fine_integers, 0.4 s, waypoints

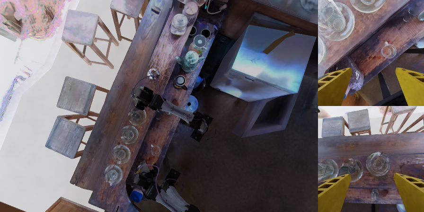R 489 -184 333, 49 11 -87, 14 -99 -4, 91. L 208 207 241, 35 -22 -91, -51 -86 1, 94. Camera 321 -142 1590, 3 -5 -100, -85 -52 0
48903,-18351,33297,-29562,-1897,-7834,9144,20831,20686,24145,28566,-7707,6063,9353

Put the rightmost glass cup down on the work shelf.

48326,-20616,29631,-30488,-1373,-6563,9226,20826,20683,24147,28546,-7709,6064,9420
